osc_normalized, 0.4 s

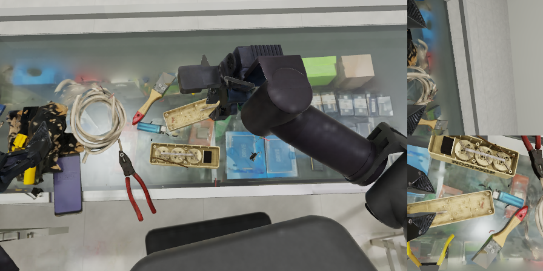R 402 -46 66, 0 27 -96, 100 3 1, 28. L 383 333 236, 80 -21 -56, -27 -96 -3, 103. Camera 155 13 867, 22 -3 -97, -14 -99 0

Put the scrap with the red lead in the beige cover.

[-0.316, -0.167, 0.014, -0.169, 0.006, -0.213, 0.42, 0.000, 0.000, 0.000, 0.000, 0.000, 0.000, -1.00]
